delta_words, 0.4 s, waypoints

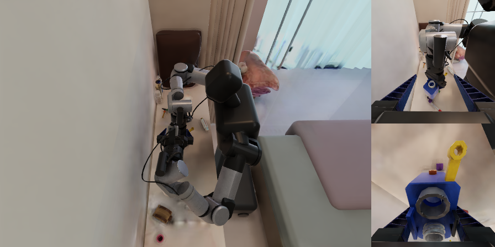R -44 1018 653, 0 100 0, 75 0 -66, 76. L -45 782 557, 5 26 97, 100 0 -5, 103. Camera 1118, 0 79 61, 100 0 0

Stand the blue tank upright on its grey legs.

R near 1 tipaway 0 open 23 L right 0 tipaway 0 open 1
